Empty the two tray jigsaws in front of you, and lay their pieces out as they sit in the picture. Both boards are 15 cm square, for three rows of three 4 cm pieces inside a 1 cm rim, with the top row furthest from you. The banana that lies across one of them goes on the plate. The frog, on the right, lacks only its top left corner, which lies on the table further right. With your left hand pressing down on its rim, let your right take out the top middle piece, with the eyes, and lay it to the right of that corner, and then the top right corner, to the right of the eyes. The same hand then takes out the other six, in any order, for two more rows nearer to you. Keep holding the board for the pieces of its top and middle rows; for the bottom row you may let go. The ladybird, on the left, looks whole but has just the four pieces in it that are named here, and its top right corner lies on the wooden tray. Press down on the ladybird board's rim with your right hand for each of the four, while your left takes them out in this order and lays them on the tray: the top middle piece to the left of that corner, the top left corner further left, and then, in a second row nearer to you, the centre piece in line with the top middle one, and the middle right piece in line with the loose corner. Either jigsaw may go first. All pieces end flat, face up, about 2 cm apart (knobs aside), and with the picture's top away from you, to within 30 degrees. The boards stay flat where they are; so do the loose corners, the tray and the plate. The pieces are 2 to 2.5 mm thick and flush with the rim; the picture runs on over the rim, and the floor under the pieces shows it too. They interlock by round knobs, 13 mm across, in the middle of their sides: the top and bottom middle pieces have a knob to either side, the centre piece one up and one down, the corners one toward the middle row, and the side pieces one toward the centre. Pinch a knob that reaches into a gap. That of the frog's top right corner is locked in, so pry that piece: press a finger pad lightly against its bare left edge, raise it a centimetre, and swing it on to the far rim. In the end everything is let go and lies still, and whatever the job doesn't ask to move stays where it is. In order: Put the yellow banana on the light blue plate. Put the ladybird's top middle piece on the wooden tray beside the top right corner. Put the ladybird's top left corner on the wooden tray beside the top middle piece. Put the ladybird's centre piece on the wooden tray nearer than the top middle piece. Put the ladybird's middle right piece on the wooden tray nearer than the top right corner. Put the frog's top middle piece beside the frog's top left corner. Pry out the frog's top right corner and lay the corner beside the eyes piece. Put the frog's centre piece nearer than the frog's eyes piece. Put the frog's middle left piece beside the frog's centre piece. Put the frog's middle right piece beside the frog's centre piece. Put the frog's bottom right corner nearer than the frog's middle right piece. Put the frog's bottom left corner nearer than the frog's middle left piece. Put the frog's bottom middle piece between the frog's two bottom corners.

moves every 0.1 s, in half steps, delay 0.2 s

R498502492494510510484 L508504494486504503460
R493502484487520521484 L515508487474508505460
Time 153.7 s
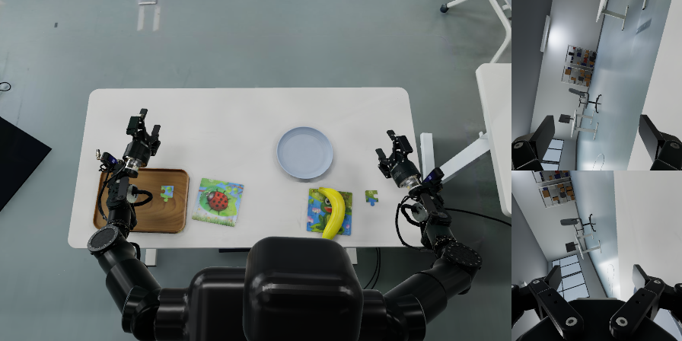C571 R601789378471524593515405529086e619735267 L419782394523513597477404518082e409741281

R484506469483522527489 L519506477470508505460
R482504461485522527500 L525510471470508505464
R477510447485522525500 L540514460470508505475
R473508439485522525500 L546516456470508507488
R482506459491512514500 L531510470482506503500
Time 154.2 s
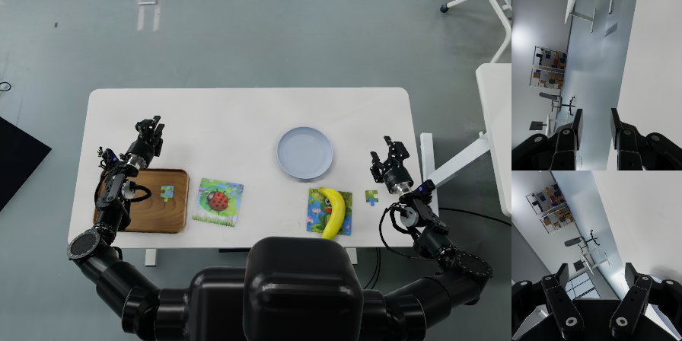C571 R597791370483530594540415534073e622734262 L426785388527537589483411542023e402736277

R482506459491512514500 L531510470484506503500
R479506447487520521500 L542520460474506505500
R478506457491512516500 L537512472482506503500
R480506459491512514500e498516466 L535508474484506503500
R477508447487520521500e496522456 L542520460474506505500
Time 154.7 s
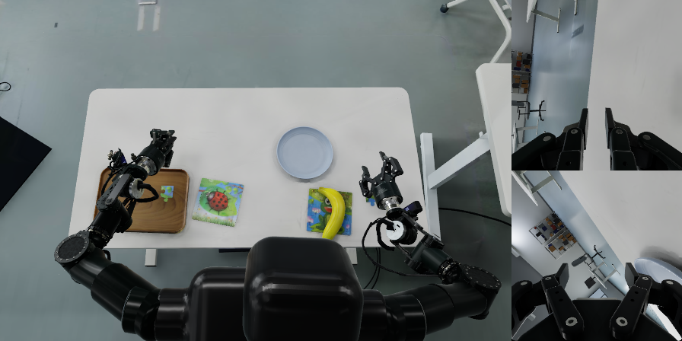C571 R591793358490537592557426536073e624734254 L436789379531554579489420559021e398731276

R474512455489514519500 L537510472482506503500
R476510455489514517500 L535506474484506503500
R475506447489520521500 L544518460474508505500
R474508459491512516500e486528461 L537510472482506503500
R476510457491512516500e480536453 L539508476484506503500
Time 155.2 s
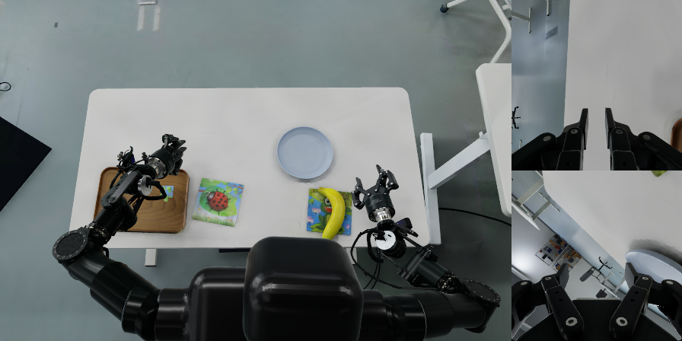C571 R586794346499545589574440531073e623738246 L445794369532571563496435575021e399729279

R471512443487520523500 L548518460474508505500
R474512455489514519500 L543510472482506503500
R476506459491514516500 L541508476484506503500
R475508447487520521500e461542444 L546520460474508503500
R474508459491512518500e459540444 L541510472482506501500e516478531
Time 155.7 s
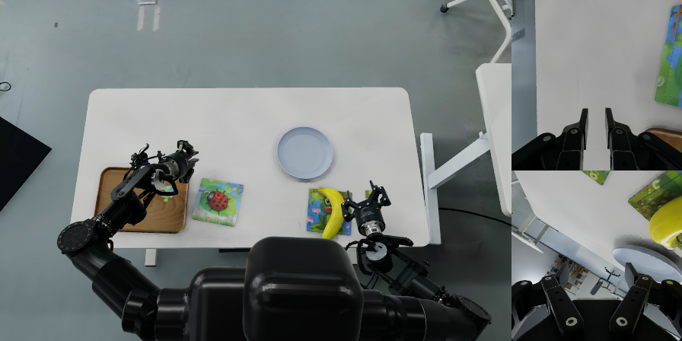C571 R581796336503552585585453526073e618744237 L453798362531581550501448585021e402727284

R474510455491516520500 L537510474482506503500e520472537
R471510441487520523500 L540516466476508507500
R474508457489514519500 L537510478484506503500
R476510457489516517500e435532443 L539516476482506503500
R471510447487520521500e412534430 L542530464474506505500e544482542
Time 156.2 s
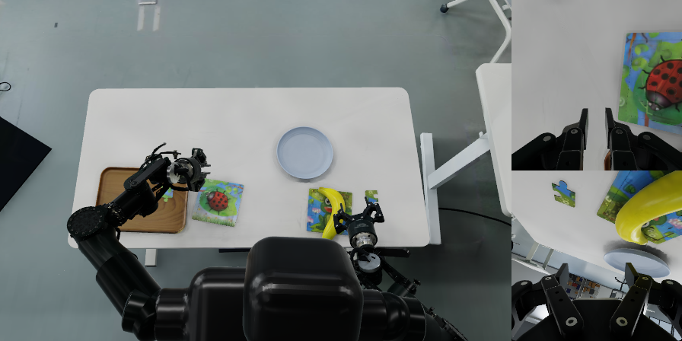C571 R574798324505561579594470517073e607752225 L464802354531590531508465593021e408724291

R472512457491516520500 L539518474482506503500e536476536
R478524469491516518500 L529516487486508505500
R481534473489518519500 L531528478480506503500
R483532477491514516500e434514469 L533526476480506503500
R492532492491514516500e437516483 L525520487484506505500e560462539
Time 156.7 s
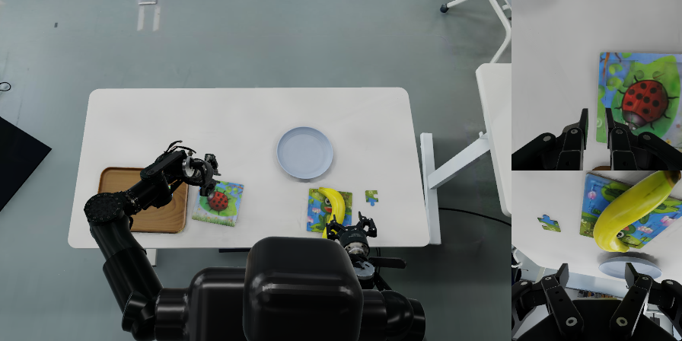C571 R569802315506569572599486505073e593758215 L471809345529595511513485598021e417720299

R494534500491516516500 L522516491484506505500
R494528506493514514500 L516514495486508505500
R496520506494510510500 L514510499490506502500
R500514508498506504500 L510506504
R500512508 L510506502
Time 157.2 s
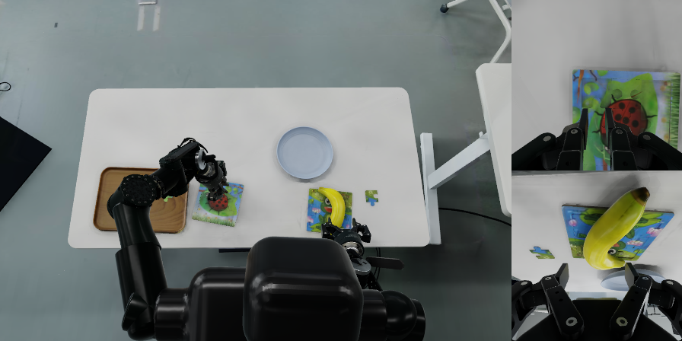C571 R567810315505575566600498495073e583761213 L476815341527596495517500599021e432714307

R500512508 L508510496
R500512508 L506512494
R498514508 L506512492498500502500e518500503
R500510508 L504508494e520498503
R498504504 L504502502
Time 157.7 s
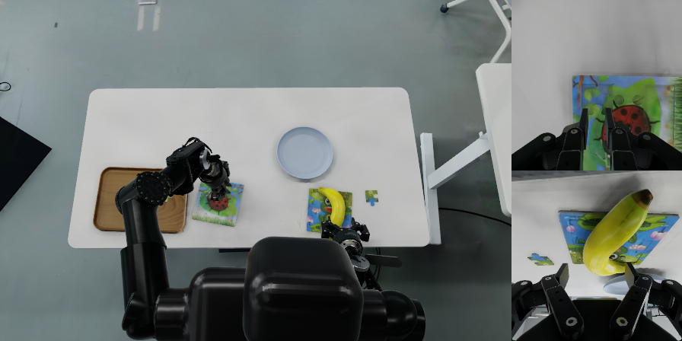C571 R568813316506575566600498494073e582762215 L477817340526596495517501599021e436713308

hold
hold
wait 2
R498510510
R497522520
R499516516
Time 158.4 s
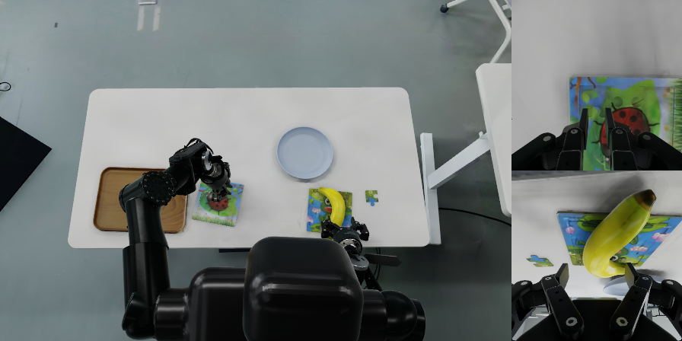C571 R567814317505575566600498494073e582763216 L478817341525597495518501598021e438713308

R499514514
R501516516
R501516516
R501510514
R500508510
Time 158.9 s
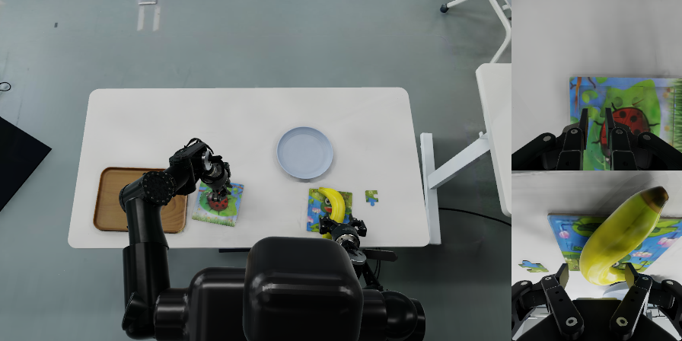C571 R567819321505575566600498494073e582764220 L478817341525597495518501598021e438713308

R500508510e511502513
R502510510e513502513
R504510510
R502508508
R500504504
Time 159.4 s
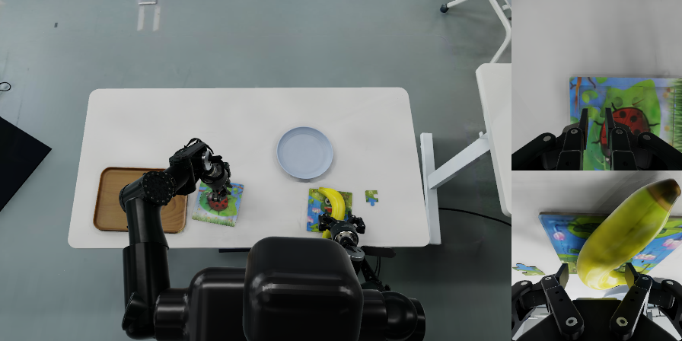C571 R567821324505575566600498494073e583765223 L478817341525597495518501598021e438713308

hold
hold
hold
R500500500500500502460
R500500500500500502460
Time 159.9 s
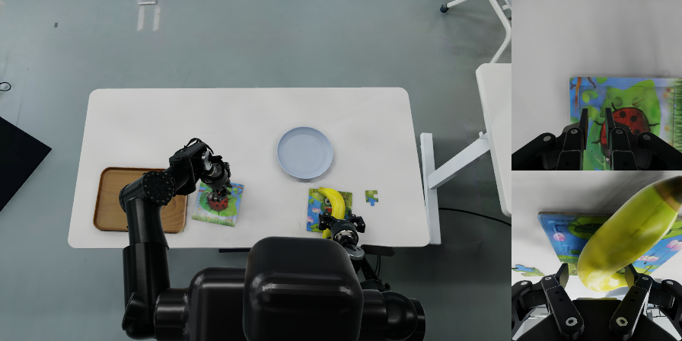C571 R568822324505575566600498494073e583765223 L478817341525597495518501598021e438713308

R504500500500500500471
R502500500500500498487
R502500500500500500489
R500500500500500500490
R500500500498500500490
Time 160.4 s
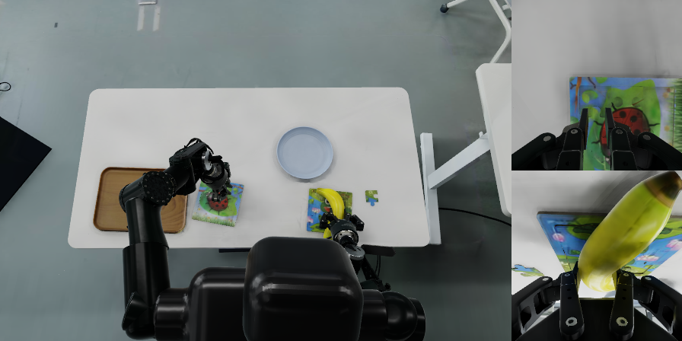C571 R568822324505574567600499494042e583765223 L478817341525597495518501598021e438713308

hold
hold
R498476500500496500490
R498452502500492500490
R491432528502480500490
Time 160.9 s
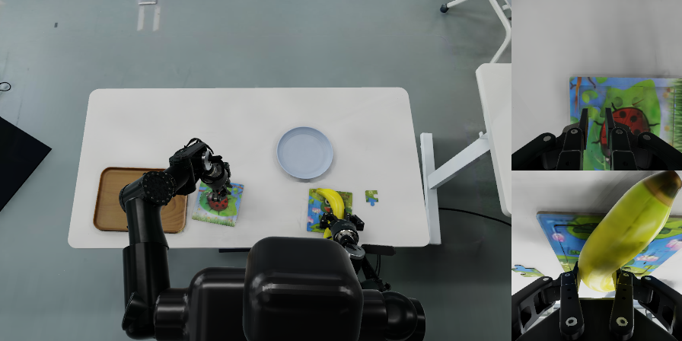C571 R567819324503575566600499496042e587765227 L478817341525597495518501598021e438713308

R483424555502472500490
R480444573504474498490
R486474577504476494490
R482492573502478496490
R488492549502486498490
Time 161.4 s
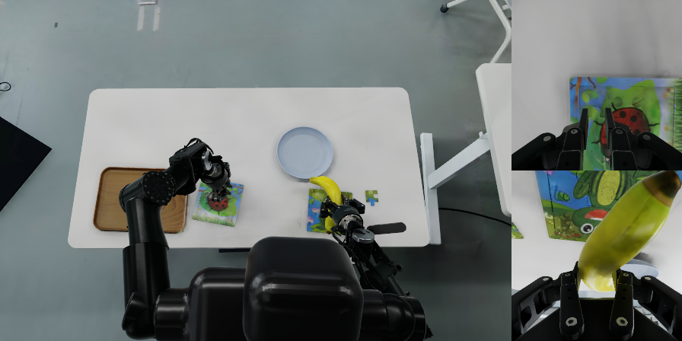C571 R561808337489575565599500516041e597762241 L478817341525597495518501598021e438713308

R486494547502486498490
R477500557500482498490e528470577
R475496571500480498490e529460593
R492492550502486496490
R490492551502488498490
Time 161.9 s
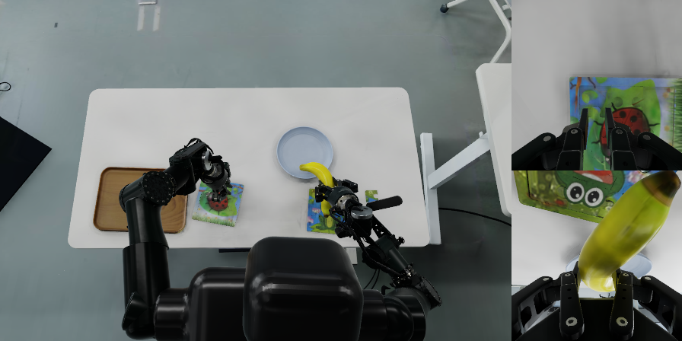C571 R556808349480575563596500530041e602758257 L478817341525597495518501598021e438713308

R479500559500482500490
R476496573502480498490e506450586
R484494547502488498490e511454564
R492490550502488496490
R483498561500482498490
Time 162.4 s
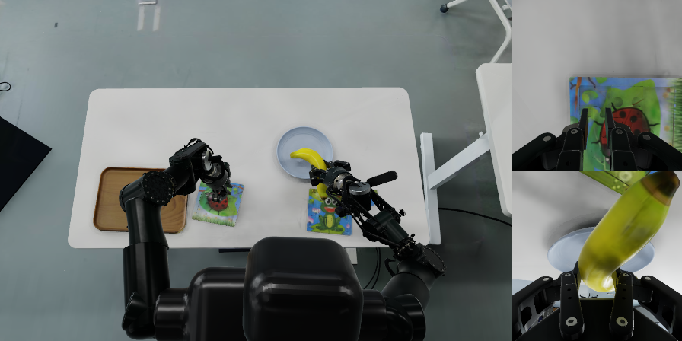C571 R551808363472575560590499543041e602749274 L478817341525597495518501598021e438713308

R475494571502480500490
R480492547502488500490
R484502537502488500490e480470543
R482514533500484500490e474470545
R492510536500486498490
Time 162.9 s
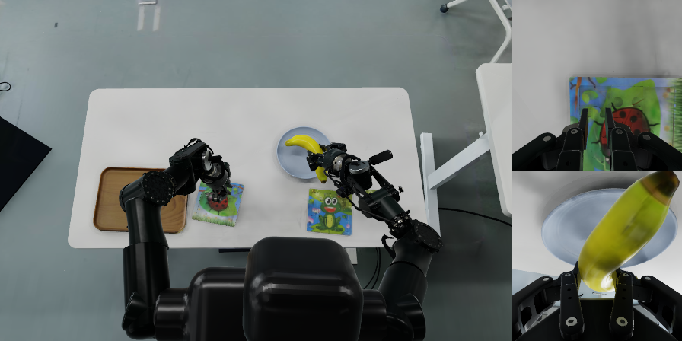C571 R546809374464574556584500554041e598743285 L478817341525597495518501598021e438713308

R487506531502488498490
R487506523500492498490
R491508512500494500490
R492510506500494500490
R498516500
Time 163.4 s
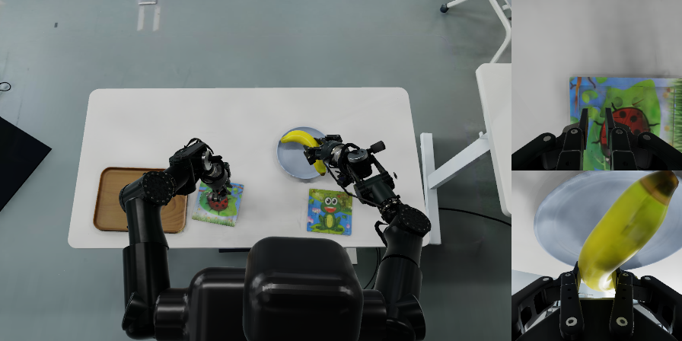C571 R545811381460575553579499561041e591739293 L478817341525597495518501598021e438713308

R496514500500496500490
R496514500500494500490
R496512500
R496506502
R496502500
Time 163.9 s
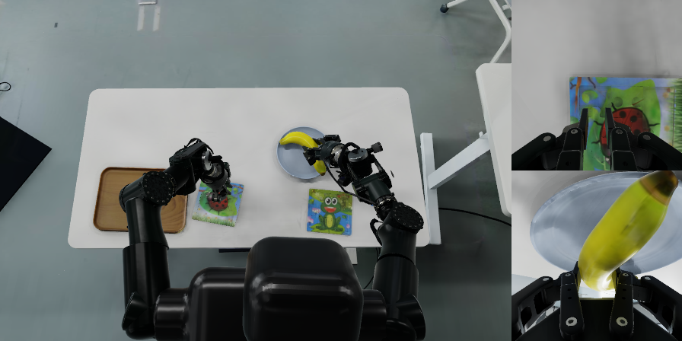C571 R545815381458575552577499564041e588739294 L478817341525597495518501598021e438713308

hold
hold
hold
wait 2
R498498498500498500522
R498500500500500500522
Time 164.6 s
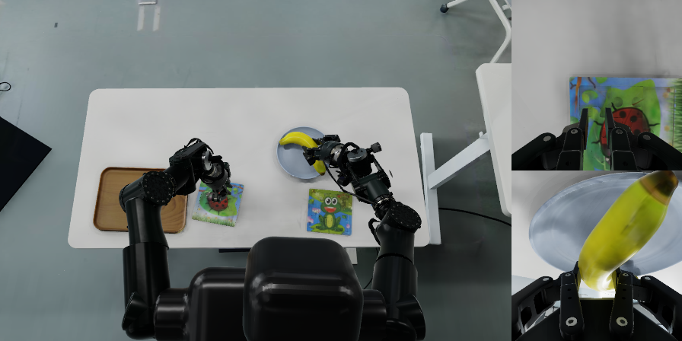C571 R545815381458575551577499564041e587740294 L478817341525597495518501598021e438713308

R502500500500500500516
hold
hold
hold
hold
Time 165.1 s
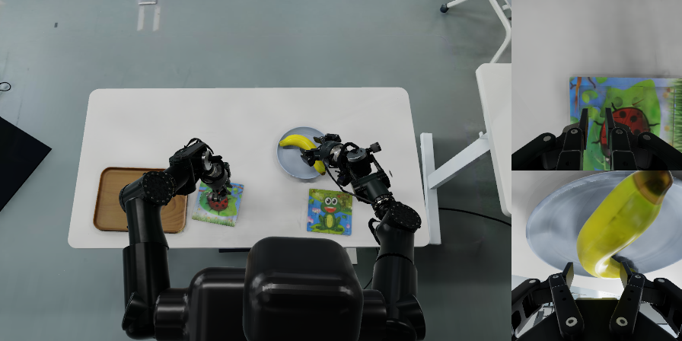C571 R544815381458575551576499565062e589739294 L478817341525597495518501598021e438713308

R506478494
R511456487
R500440468502494502500
R487434449502488502500
R467462444500486502500
R459490450500488500500
R447504449500490500500
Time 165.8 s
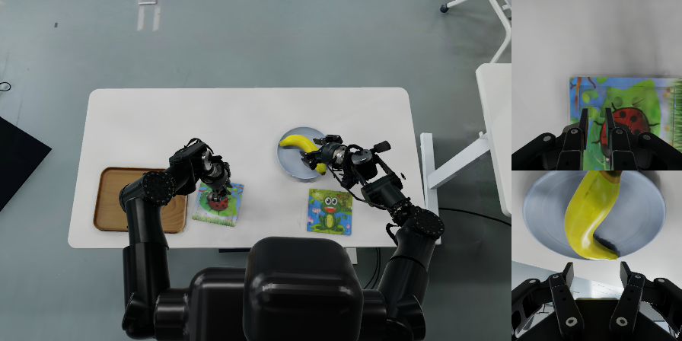C571 R541802372453574549571499570062e599736290 L478817341525597495518501598021e438713308

R466504468500494500500
R466506466500492502500e504496500
R456506458500490502500e504496500
R446504451500488500500
R467502472500494500500
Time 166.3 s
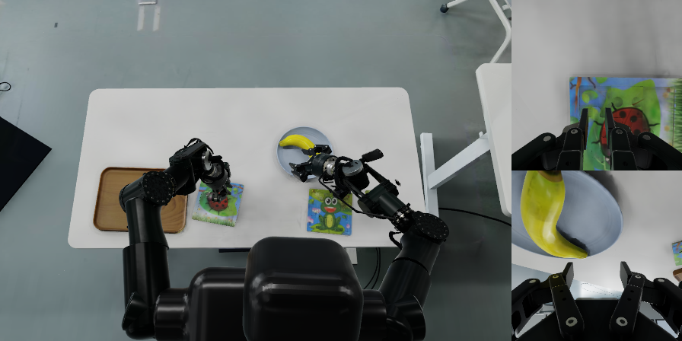C571 R530804361449574545565499576062e601737288 L478817341525597495518501598021e438713308

R460506466500492502500
R452506458500490502500
R439506445500488502500e490502504
R462504466500494500500e494494508
R462500470500492500500
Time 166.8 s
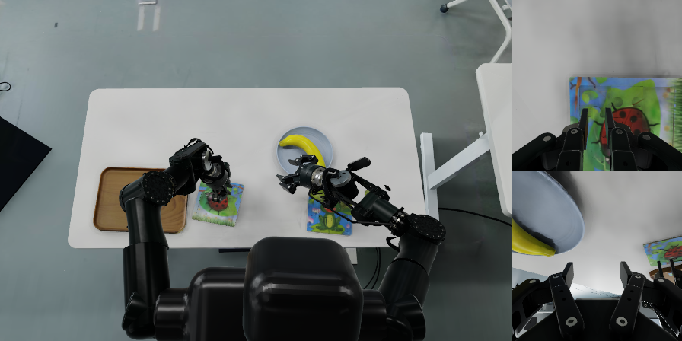C571 R518805350445573541559499581062e600739287 L478817341525597495518501598021e438713308

R452500462502490502500
R439504447500486502500
R462504466500492502500
R460502468500492502500
R452504458500490500500e483500511
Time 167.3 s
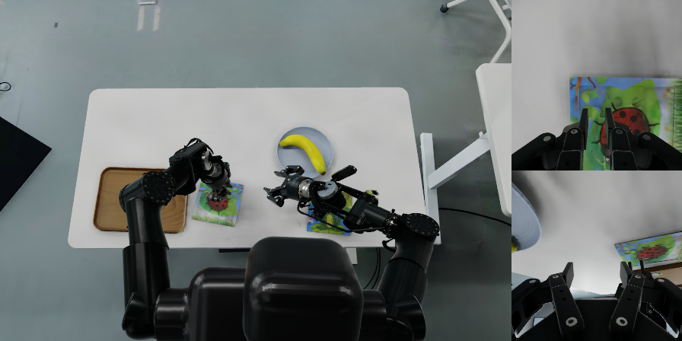C571 R509805342442572537553499585062e597740289 L478817341525597495518501598021e438713308

R437504445500488502500e475502513
R460500470502492502500
R460500468500492502500
R452502458500490502500
R437502445500488502500
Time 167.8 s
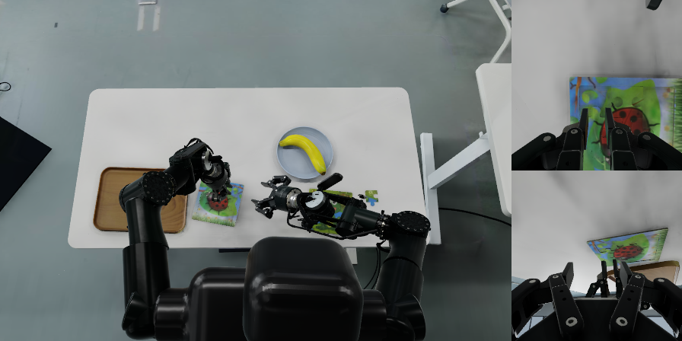C571 R498806333439572533546499589062e593741290 L478817341525597495518501598021e438713308

R462504466500492500500
R460504464500492502500e477498511
R452508456500490502500e471500513
R442504451500488502500
R462500470500492502500
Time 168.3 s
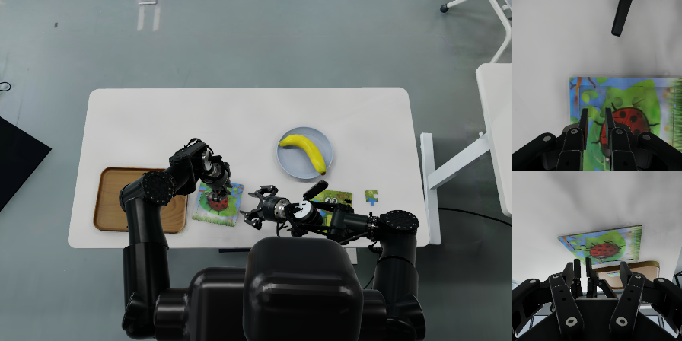C571 R488807323436571528540499592062e588743291 L478817341525597495518501598021e438713308

R475518479500492500500
R479532481502492500500
R477530479500492502500
R481524481498494502500
R487518489500496500500
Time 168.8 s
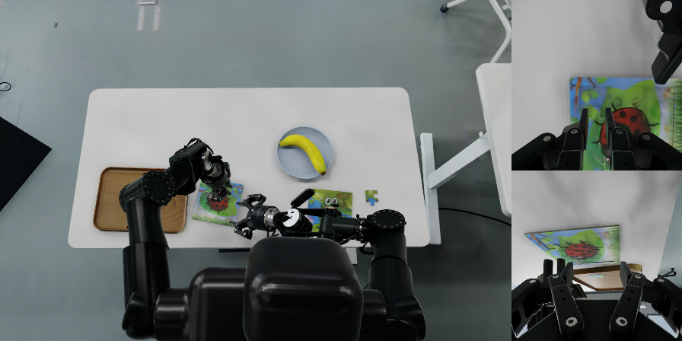C571 R480812317433570524533499594062e582746292 L478817341525597495518501598021e438713308

R492516490500496500500
R494516494500496502500
R496516496500496500500
R498516496500496500500
R496514496
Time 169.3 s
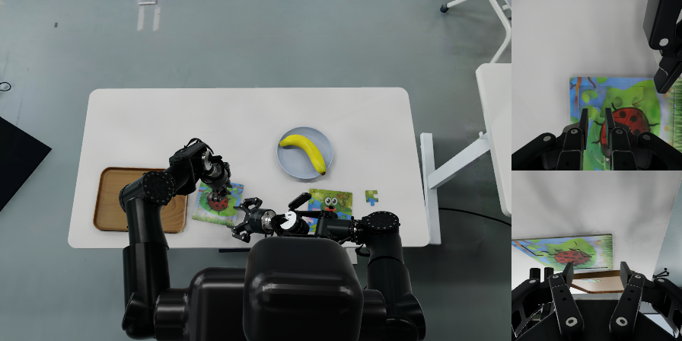C571 R479816316432570522530499595062e580747291 L478817341525597495518501598021e438713308

R498514498500496500500
R496506496
hold
hold
hold
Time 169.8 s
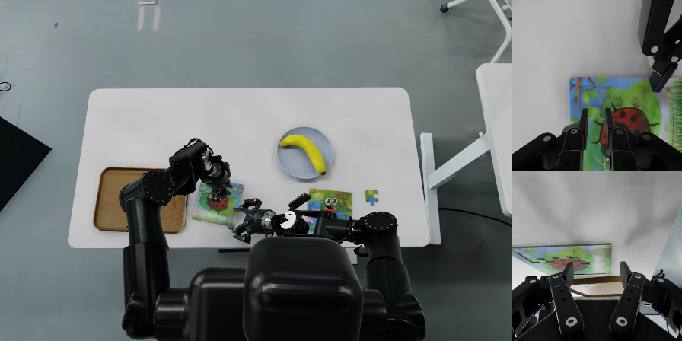C571 R479819316432570521528499596062e579747291 L478817341525597495518501598021e439713308

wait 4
R500508500500500500460 L502504500500500508500
R500516498500500500460 L502508500503500516500
R502520496498500500460 L506508500505502520500
R502520494498500500469 L508510500505502520500
R504518496500500500481 L508512500503502520500
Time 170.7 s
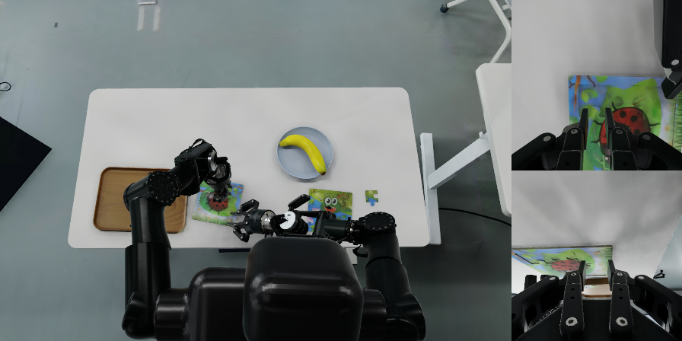C571 R479821316432570521527499596012e578748291 L478819340515599497517501599021e444713309

R506514496500500500495 L506514502505502522500
R508512496 L506514502505502516500
R508510496 L506514500502502510500
R510510498 L498512502500502506500
R512512497 L500512498
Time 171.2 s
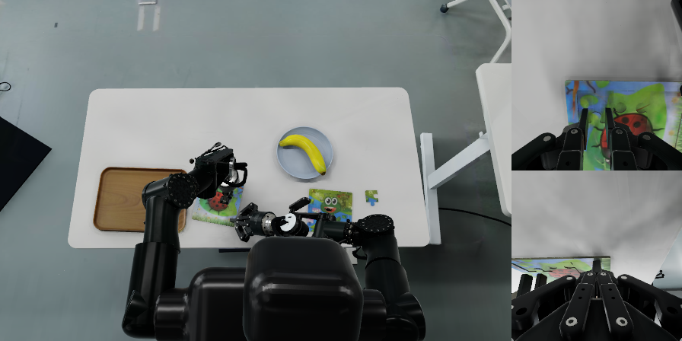C571 R479823315431569521527498596000e578749290 L479822341501600499518500598021e451715308

R514516497 L500514500
R514516497 L500510498
R514516497 L498504498
R514516497
R514514497
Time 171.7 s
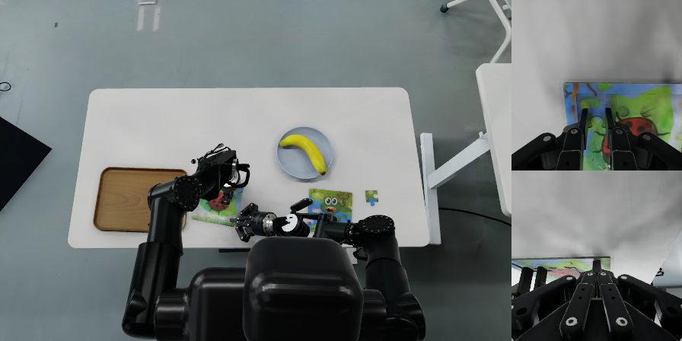C571 R479823315430568521527498596000e578749289 L479824341501600499518501598021e453717308

R514514497
R514514497
R514514497
R514514497
R514514497
R514514497 L498502498500500502479
R514514497 L498500498500500502479
R514514497 L500494498500500500490
R514514497 L498490504502498500490
R514514497 L498484504500498500490
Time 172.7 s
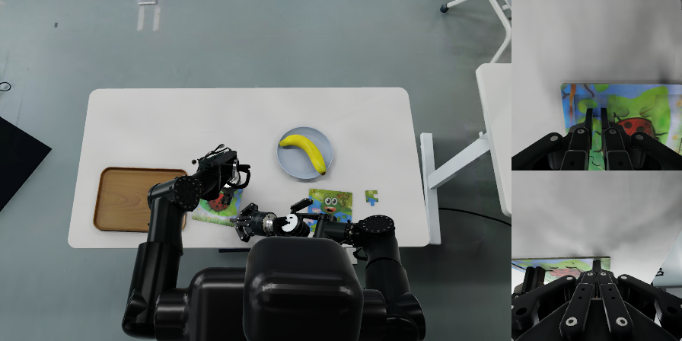C571 R479823315430568521527498596000e578749289 L479824340500600499519501598011e452716308

R514514497 L500480504
R514514497 L494464504
R514514497 L488450503502496500490
R514514497 L462458510502494500490
R514514497 L438474509502494500490
